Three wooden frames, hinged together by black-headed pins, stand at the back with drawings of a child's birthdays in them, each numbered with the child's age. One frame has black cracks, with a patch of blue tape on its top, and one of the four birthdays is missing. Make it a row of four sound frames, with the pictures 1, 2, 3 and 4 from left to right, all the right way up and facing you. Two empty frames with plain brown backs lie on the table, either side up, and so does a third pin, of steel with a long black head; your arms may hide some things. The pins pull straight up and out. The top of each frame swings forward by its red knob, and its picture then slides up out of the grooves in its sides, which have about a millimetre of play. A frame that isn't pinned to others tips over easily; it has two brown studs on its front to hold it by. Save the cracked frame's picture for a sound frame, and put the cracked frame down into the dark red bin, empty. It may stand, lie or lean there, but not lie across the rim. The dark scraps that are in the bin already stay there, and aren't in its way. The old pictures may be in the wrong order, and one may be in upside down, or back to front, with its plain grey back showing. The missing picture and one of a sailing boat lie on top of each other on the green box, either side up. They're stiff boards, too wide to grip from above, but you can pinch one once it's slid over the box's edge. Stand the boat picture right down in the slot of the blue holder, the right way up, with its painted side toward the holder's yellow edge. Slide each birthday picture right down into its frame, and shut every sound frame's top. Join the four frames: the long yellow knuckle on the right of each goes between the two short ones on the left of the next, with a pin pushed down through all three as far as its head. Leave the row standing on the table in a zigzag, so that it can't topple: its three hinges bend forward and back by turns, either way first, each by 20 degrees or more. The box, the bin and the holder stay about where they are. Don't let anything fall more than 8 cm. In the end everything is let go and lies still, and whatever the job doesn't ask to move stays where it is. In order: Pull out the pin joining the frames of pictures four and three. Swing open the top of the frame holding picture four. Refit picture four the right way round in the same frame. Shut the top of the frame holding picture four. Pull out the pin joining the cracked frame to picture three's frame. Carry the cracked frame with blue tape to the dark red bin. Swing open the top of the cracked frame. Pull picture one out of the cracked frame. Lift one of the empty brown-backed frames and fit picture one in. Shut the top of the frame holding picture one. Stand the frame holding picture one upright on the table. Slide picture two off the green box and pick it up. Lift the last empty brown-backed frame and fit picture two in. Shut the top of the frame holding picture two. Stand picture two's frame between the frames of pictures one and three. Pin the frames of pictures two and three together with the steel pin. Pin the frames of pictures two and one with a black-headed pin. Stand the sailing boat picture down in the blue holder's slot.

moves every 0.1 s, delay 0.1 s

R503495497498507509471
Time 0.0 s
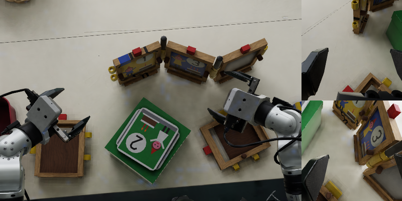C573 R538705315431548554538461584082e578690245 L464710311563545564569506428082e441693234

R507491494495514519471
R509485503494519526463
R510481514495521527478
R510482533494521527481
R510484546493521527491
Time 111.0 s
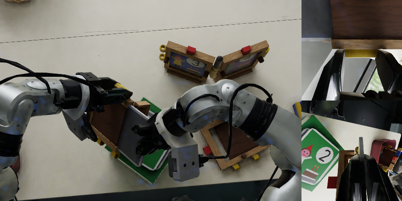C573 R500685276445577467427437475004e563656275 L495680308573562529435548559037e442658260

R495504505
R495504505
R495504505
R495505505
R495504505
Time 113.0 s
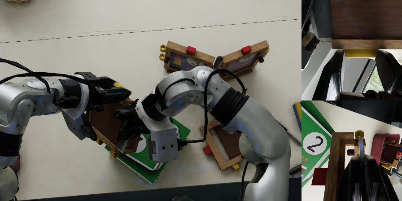C573 R491692284445576467427436474004e552661279 L494681309572563530434547558037e442658260

L502499499
L502499499
L502499499
L502499499
R500500500500501499514 L502499499
R500500500500501499507 L502499499
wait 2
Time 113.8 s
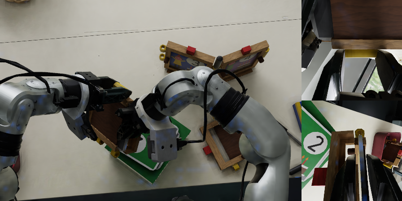C573 R491692285445577467426437476012e552661279 L495680309572562530435548559037e442658260

hold
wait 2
R505495496
R511490492
R514486489500499501500
R514484487 L495502504
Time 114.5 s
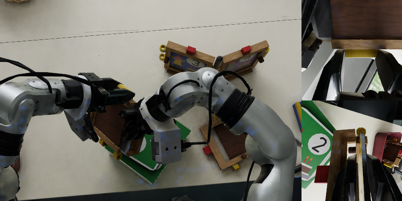C573 R494690284445577468426437476011e555660278 L496680308574561527437550560037e442658261

R508488490 L494503504501498502490
R503492495 L495503503
R504492500499504510500 L491501499494493493490
R509489505498511519500 L486499495487488484490
R512487507497515525500 L485496491482485476490
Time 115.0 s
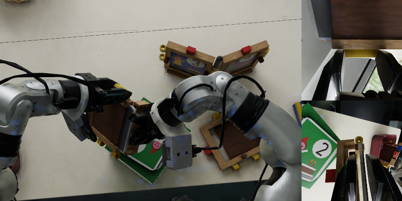C573 R498687282440573468429433480011e561659276 L494681308574560530435553555037e441658259

R510484506498515526500 L487491491483485474490
R510482507499515526495 L487490491483485473490
R511482507499516526495 L487489491484485473490
R511482507499516526500 L488490490483485473490
R511482507499516526500 L488489491484484473490
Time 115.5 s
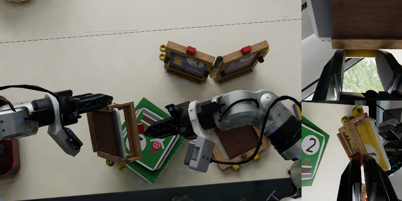C573 R503682285409540486459409503004e577667265 L485680304585538538453586519037e434662247

R512481507500516526496 L492489492483484473490
R513481508500516525500 L496489492483484473490
R514481508500516525500 L518489493483485472490
R514481508499516526500 L536492494483484473490
R510486505500511517500 L532494496489490481490
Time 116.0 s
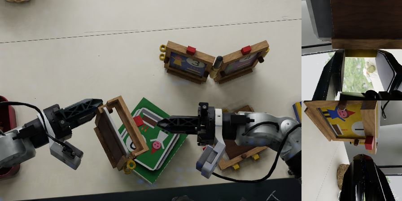C573 R507676289400507507494401514000e583672255 L485677301584518551484598492037e431660238

R505490502502505508500 L514498498493494491490
R501495500 L501501500497498498490
L500503499
L499503498
L499503498
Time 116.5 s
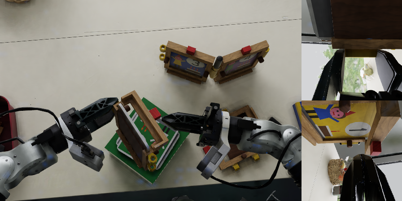C573 R508673291401496514506401513000e584674252 L491676302582512556496599486037e431661237

L500502499
hold
hold
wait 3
R492496502500499501500
R484493504500498502500
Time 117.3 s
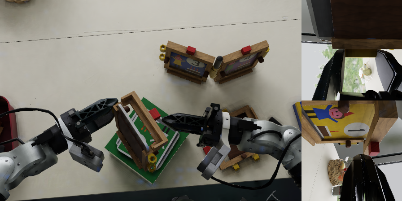C573 R508673290401495513507401513000e584674253 L490676301582512556496599484037e431661237

R486484505
R492479504
R493475501
R489475498
R486480495
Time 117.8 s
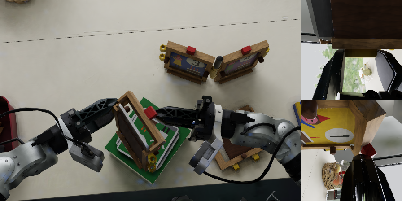C573 R503664291401494512508401513000e582672256 L491676301582512556496599484037e431661237

R484484493
R487490494
R489494495
R491497496
R492498496
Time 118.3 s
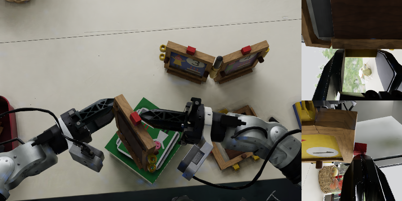C573 R498660288401494512508401513000e582671258 L491676301582512556497599484037e431661237

R494499498
R497499500
R498499499
R498499499
R498499499
